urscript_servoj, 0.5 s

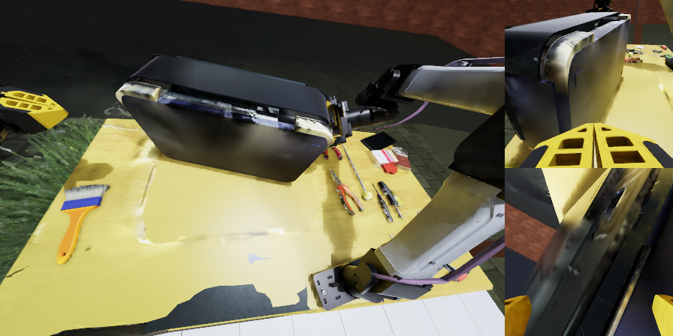R joints -23 121 98 -77 -61 44, 402 -415 164, 26 84 -47, -88 0 -48, 85. L joints -9 117 84 4 78 27, 439 164 234, 1 -100 -9, -100 -2 2, 0. Camera 134 -117 454, 47 -22 -86, -24 -96 12
servoj([-0.4004, 2.1148, 1.7059, -1.3512, -1.0638, 0.7762]) # right
rq_move(26) # right
servoj([-0.1618, 2.0408, 1.4653, 0.0761, 1.3690, 0.4725]) # left
rq_move(255) # left

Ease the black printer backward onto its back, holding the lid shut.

servoj([-0.4042, 2.1302, 1.7362, -1.3524, -1.0832, 0.7866]) # right
rq_move(29) # right
